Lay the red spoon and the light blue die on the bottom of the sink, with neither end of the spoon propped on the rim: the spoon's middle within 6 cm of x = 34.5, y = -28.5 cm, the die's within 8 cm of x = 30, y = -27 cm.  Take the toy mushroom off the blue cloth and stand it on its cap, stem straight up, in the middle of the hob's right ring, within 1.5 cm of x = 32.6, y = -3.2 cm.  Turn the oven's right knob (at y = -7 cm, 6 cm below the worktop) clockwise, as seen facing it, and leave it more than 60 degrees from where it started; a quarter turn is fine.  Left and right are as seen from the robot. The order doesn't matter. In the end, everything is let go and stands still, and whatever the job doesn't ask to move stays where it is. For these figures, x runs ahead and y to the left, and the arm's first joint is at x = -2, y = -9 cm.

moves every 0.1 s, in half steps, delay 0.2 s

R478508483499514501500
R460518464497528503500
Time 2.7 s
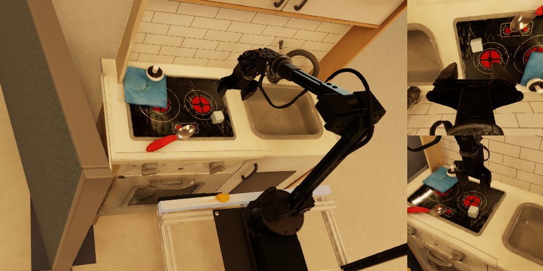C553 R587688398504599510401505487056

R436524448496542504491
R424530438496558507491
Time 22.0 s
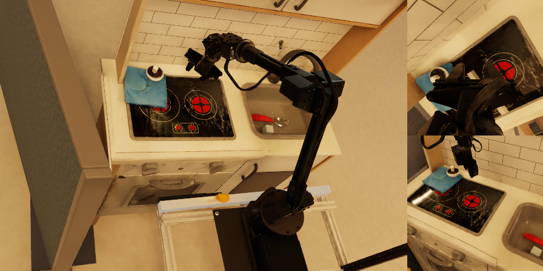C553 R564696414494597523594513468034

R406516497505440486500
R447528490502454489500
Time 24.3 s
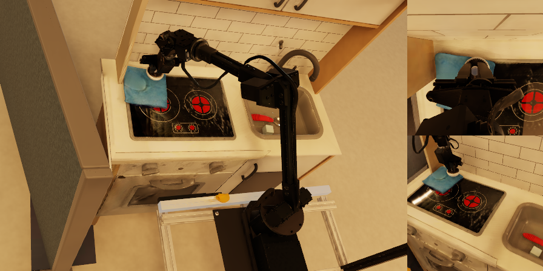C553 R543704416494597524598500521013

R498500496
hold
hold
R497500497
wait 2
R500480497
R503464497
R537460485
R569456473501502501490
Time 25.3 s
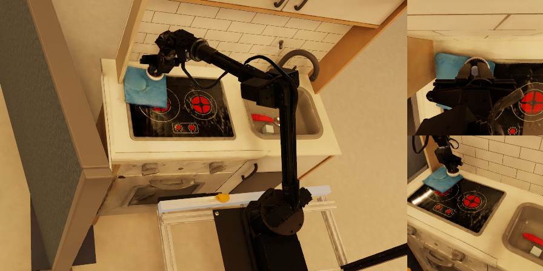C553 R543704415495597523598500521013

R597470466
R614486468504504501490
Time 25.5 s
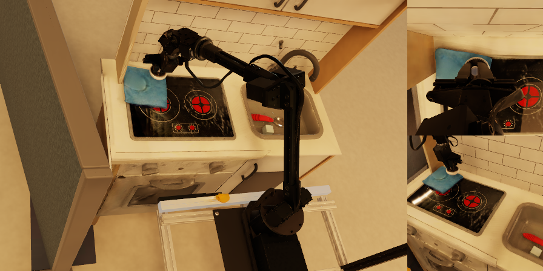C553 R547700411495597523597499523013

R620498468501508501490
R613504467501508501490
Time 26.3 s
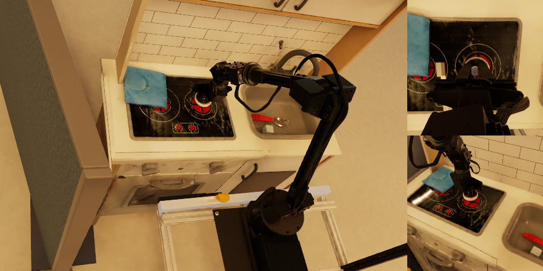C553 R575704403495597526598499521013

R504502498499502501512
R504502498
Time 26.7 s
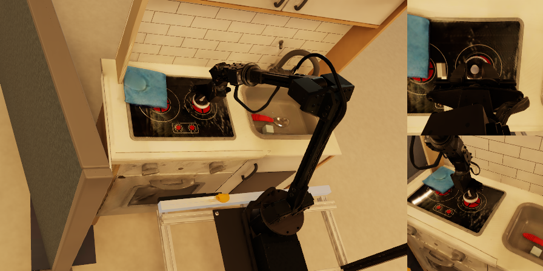C553 R575705403495597525598500521026

hold
hold
R503502500
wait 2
R504502501
R504502498
hold
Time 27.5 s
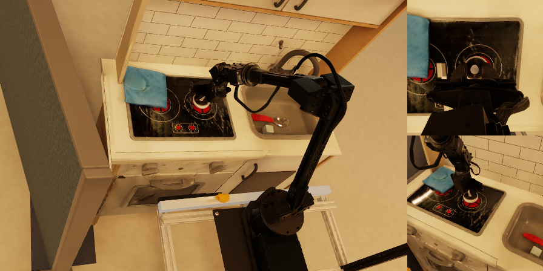C553 R575705403495597525598500521026

hold
hold
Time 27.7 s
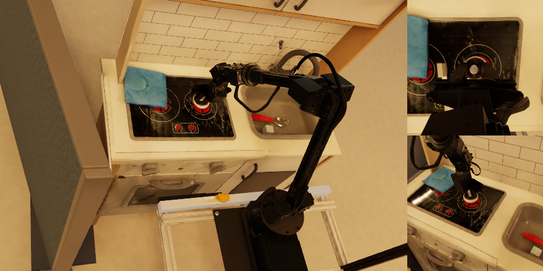C553 R575705403495597525598500520026

hold
R503472494
R506444487503502503500
R524446446505504507508
R540460407506506511508
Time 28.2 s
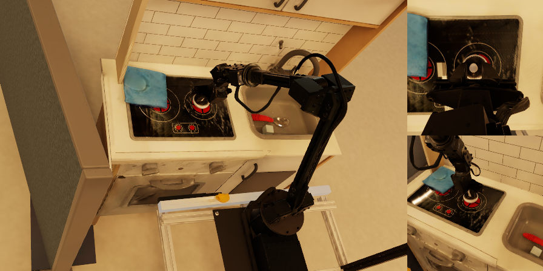C553 R576703402495597525598500520026

R550480387508508512515
R549488385511510512511
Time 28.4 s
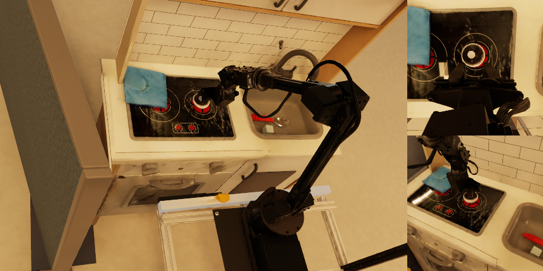C553 R580699392492597525598503518033

R550496384512510511515
R550498384515508508510
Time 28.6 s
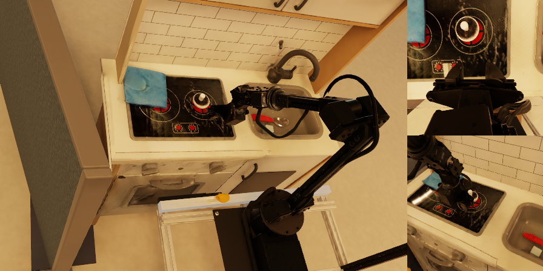C553 R584699383489596527599507516040

R540526410518502500509
R526552440522494496505
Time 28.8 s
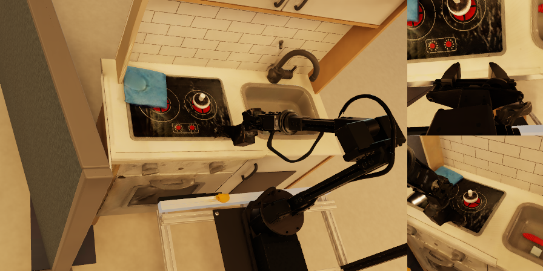C553 R589699371487594531599509513049

R512578465509486481500
R505598483496482472500
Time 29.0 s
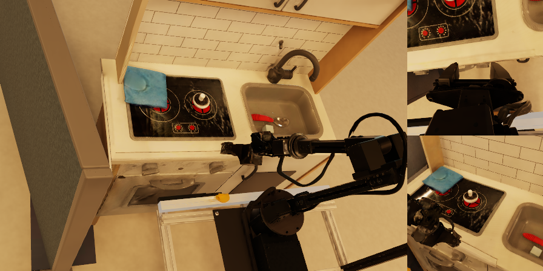C553 R593701364486590542599510511054

R498592490489482477500
R496578496489488482500
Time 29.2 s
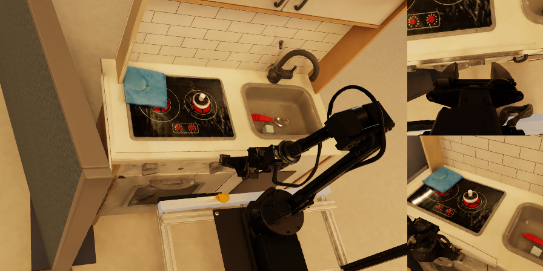C553 R596712361492589544599501516055

R496542499494494492500
R497516497497496497500
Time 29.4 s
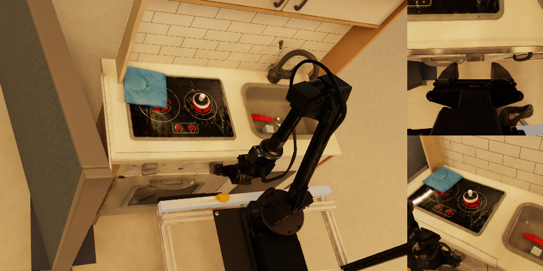C553 R596718361495591541598496519055

R493502502
R494502500
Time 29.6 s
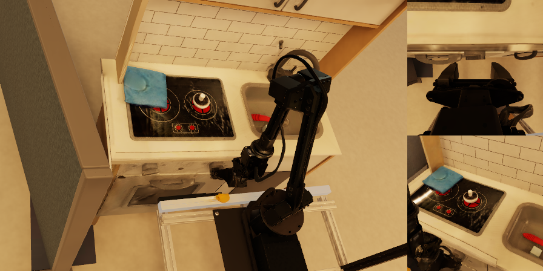C553 R596722361497592539598494520055

R493500502
R495500503
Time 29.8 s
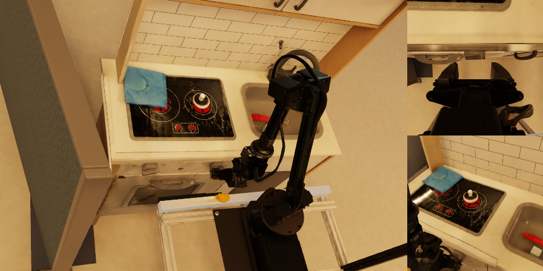C553 R596722361497592539598494521055

R494500500
R493500502
R493500502
R495500503
R495500503
R493500502
R493500502
R494516513
R493532523
R494538524
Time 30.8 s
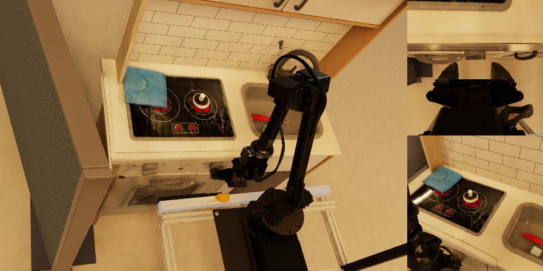C553 R596722361497592540598494521055

R497536519
R497530516
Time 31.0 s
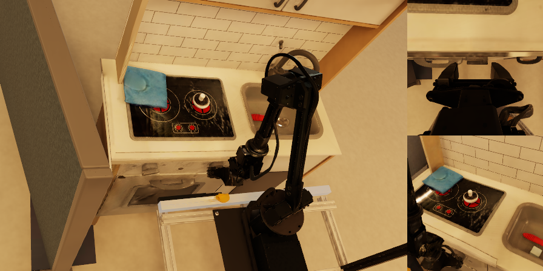C553 R595725363497592540597494521055

R496524513
R496514507500496500460
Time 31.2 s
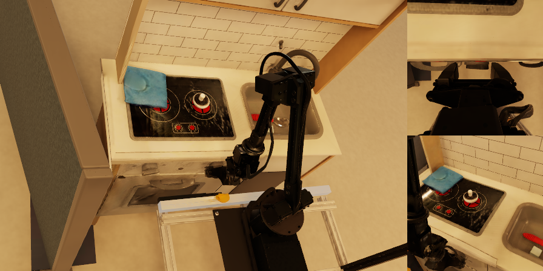C553 R595728365497592540598493521055

R496506504500498500460
R493502502500496503460
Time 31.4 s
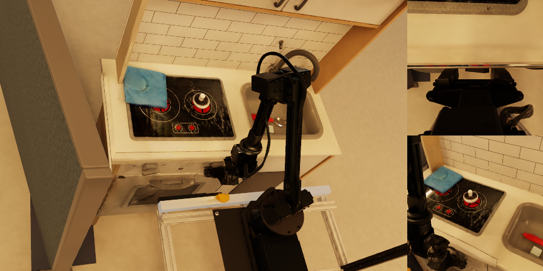C553 R595730366498592540598493521048

R493502502500496503460
R492502503500496500460
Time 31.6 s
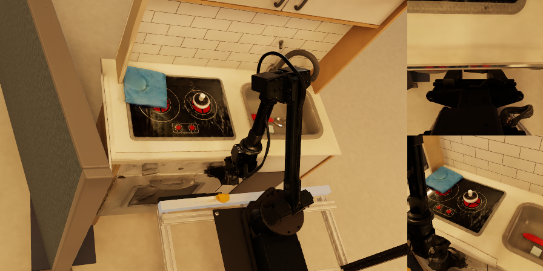C553 R595731366498592540598493520042

R492502503
R495502503
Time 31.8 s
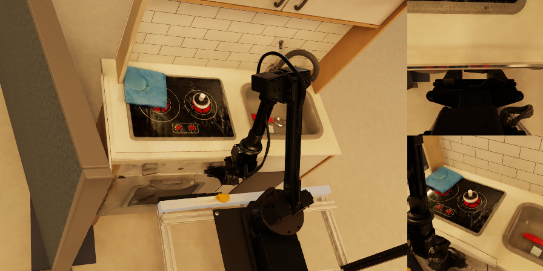C553 R595731366498592540598493520042

R495502503
R495502503
R495502503
R495502503
R495502503
R495502503
R495502503
R495502503
R493502502
R493502505
R495502503
R496502502
R495502503498498511490
R495502503495498520490
R495502503492498533490
R495502503490500542490
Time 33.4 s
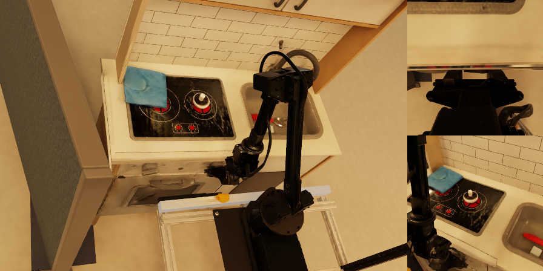C553 R595731366494592539598498520042

R497502503487500547490
R497502503486498552490
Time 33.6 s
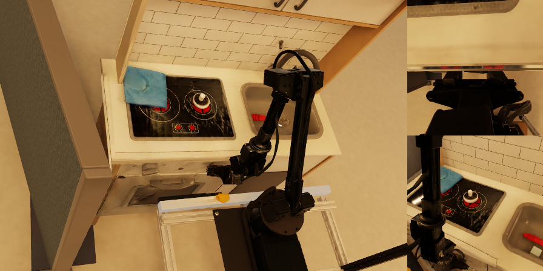C553 R595730366483592535597511520042

R497500503486500557490
R496500504486500557490
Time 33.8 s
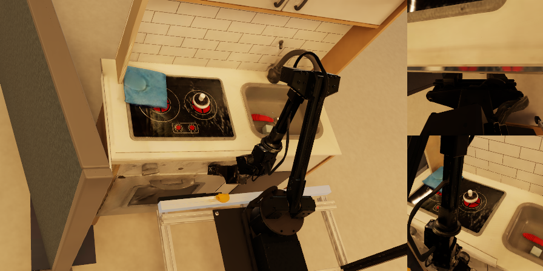C553 R594730365462588529592533519042

R497500503486500557490
R496500502486500560490
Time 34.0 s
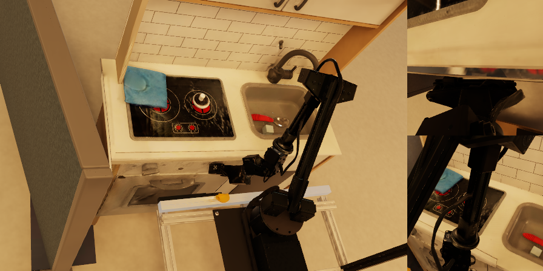C553 R594730365445580525583552517042

R496500504488500559490
R496500502486498557490
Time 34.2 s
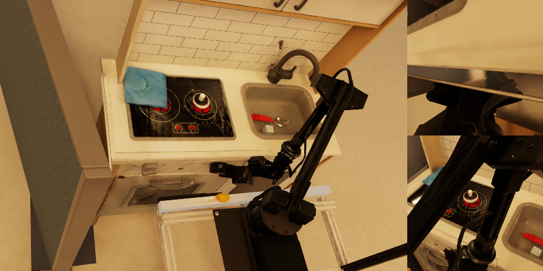C553 R594729365429568521570569514042

R495500503489498552490
R496500504490500547490
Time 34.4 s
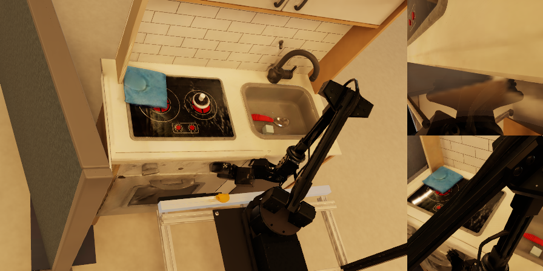C553 R593729365420556518559580512042

R495500503494500540490
R495500503495498533490
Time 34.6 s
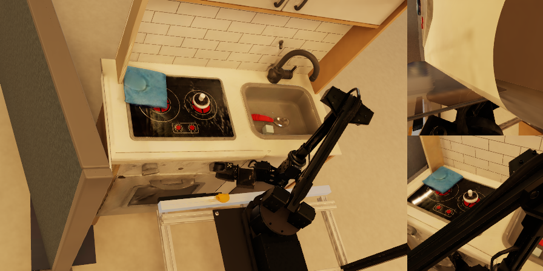C553 R593729365411542516543590508042

R496500502497498519515
R496502502500498506515
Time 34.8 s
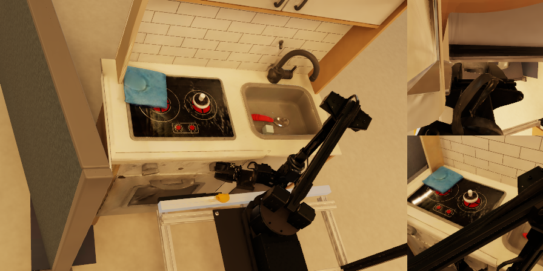C553 R593728365406530515531595506042

R493500502501498501512
R496502502
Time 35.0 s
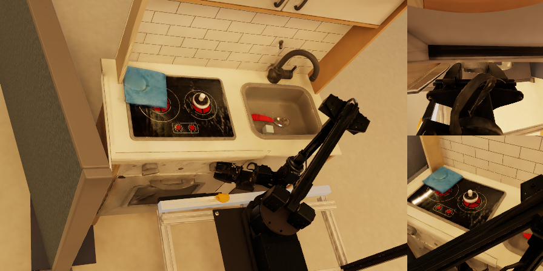C553 R593728365404525514526597505048

hold
hold
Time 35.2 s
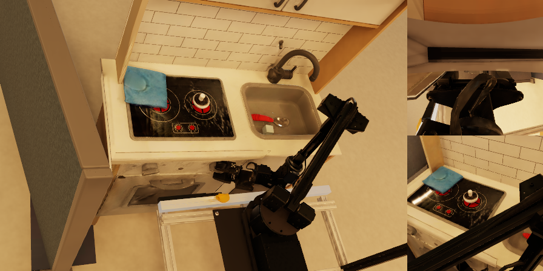C553 R593728365404524514525597506054

hold
hold
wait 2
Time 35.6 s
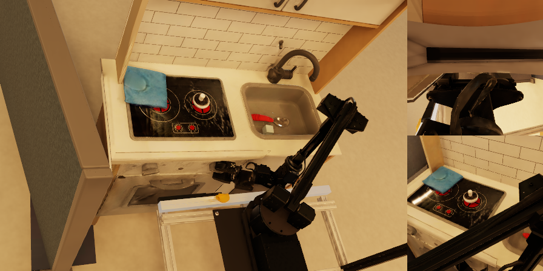C553 R593728365404524514525597506054

hold
hold
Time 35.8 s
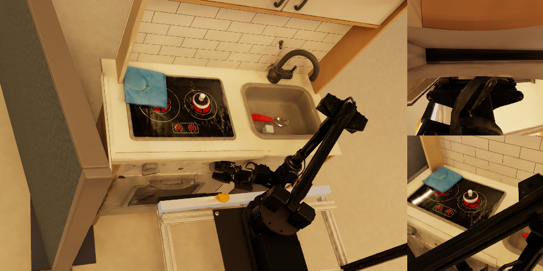C553 R592728365404524514525597506054

R518496489496486496500
R537490479494474492500
R549474482498472482500
R555460490500478473500
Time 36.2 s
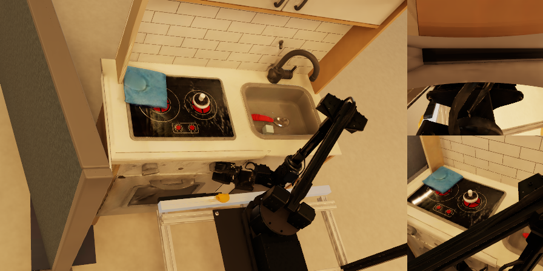C553 R593727362403524502524597504054

R541428496509490457500
R527408497514500443500
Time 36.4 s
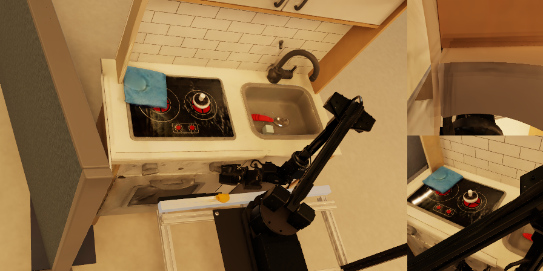C553 R598725362405530496529595507054

R520416502514502454500
R516436503512500468500
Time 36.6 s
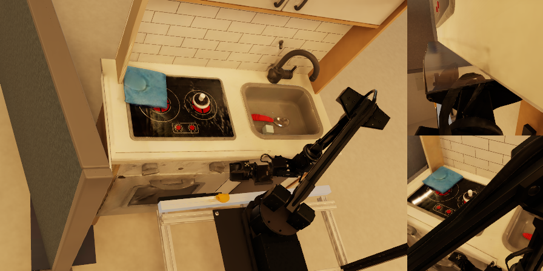C553 R601718361410544495544590510054

R510468498505500483500
R507490498504498490500
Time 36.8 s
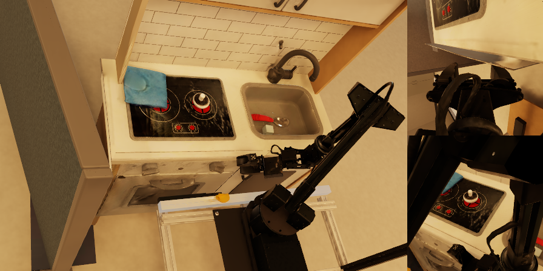C553 R602710362417556499555583512054

R504500496
R505500497
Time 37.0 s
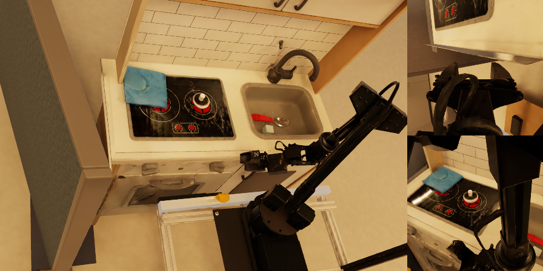C553 R603707362419559500558580514054

R504500496
R505500497
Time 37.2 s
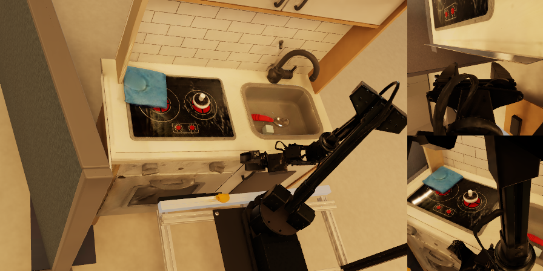C553 R603707362419559500558580514054

R505500497
R504500496
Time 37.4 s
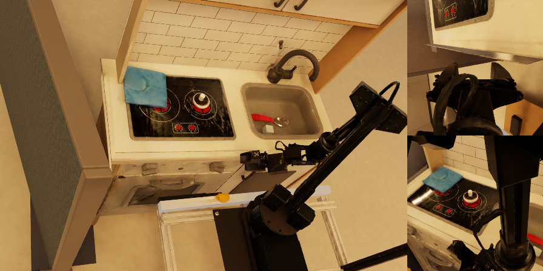C553 R603707362419559500558580514054

R505502497
R505502497
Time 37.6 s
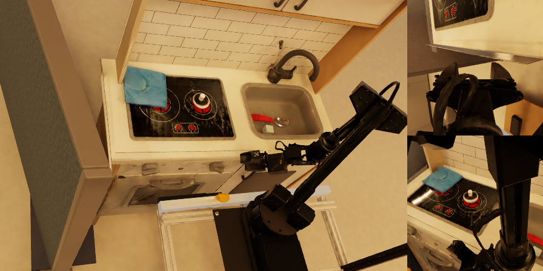C553 R603707362419559500558580514054

R504500496
R505502497
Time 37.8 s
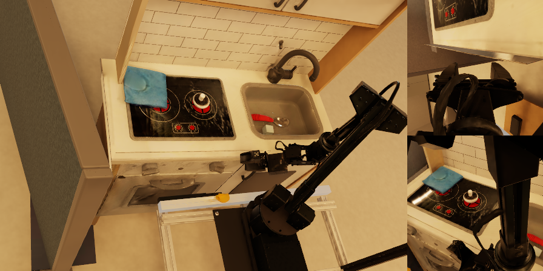C553 R603707362419559500558580514054

R505502497
R505502497
